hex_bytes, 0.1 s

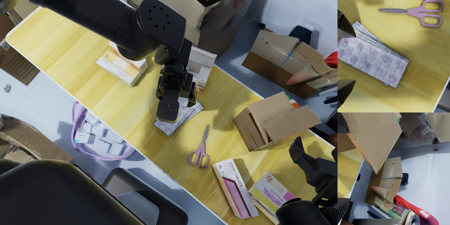R 402 621 98, 22 59 78, 96 0 -27, 94. L 25 680 235, 4 100 -7, -98 5 21, 69. Camera 756, 0 96 28, 100 0 0

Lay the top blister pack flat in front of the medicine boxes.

8008008008008008000008368048227C47CA99942A
